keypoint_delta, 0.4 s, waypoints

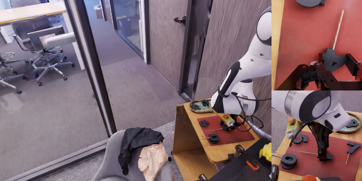R 447 823 598, 0 100 0, -32 0 95, 46. Camera 839, -6 64 77, 100 10 0

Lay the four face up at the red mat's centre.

R501501498486501540512501463
